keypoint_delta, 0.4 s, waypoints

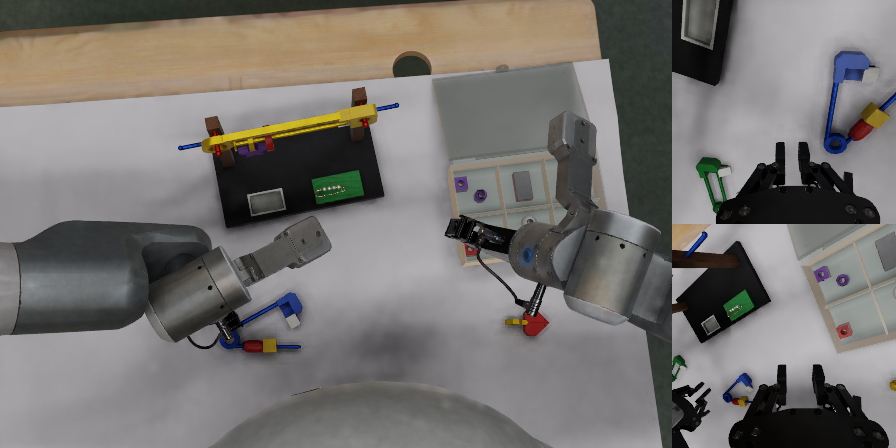R 144 1030 183, -34 90 27, 86 41 -29, 24. L -138 1117 125, -4 99 11, 50 11 -86, 12. Camera 1190, 0 98 19, 100 0 0

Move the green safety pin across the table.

R500500500504502499496499501 L444497521509498499513501491
